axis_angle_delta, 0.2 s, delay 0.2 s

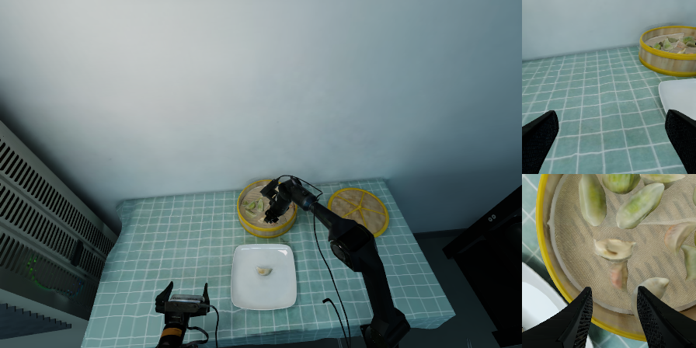R 427 -27 97, 13 22 -97, 69 -72 -7, 41. L 172 272 152, 94 -10 -34, -14 -99 -9, 99. Camera -87 51 953, 65 -4 -75, -10 -99 -3

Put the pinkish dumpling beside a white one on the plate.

right position: 0.2 -0.3 0.0; rotation: 0.12 -0.16 -0.98 0.3; gripper: 3.9
